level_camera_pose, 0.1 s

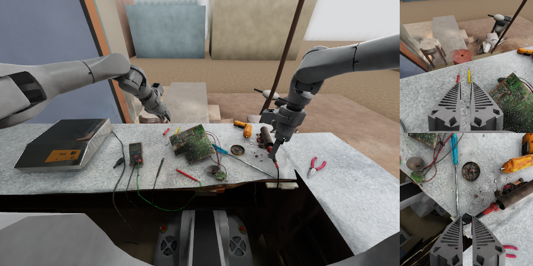R 341 477 488, -1 100 2, 62 -1 79, 27. L -187 427 718, 15 82 56, 96 0 -26, 31. Base. Camera 573, 0 59 81, 100 -1 0
R585619372499600502562499579027 L453607429515582556596500474031 B500500500

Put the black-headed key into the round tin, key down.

R578621380500600504560497580021 L453607429515582556596500474032
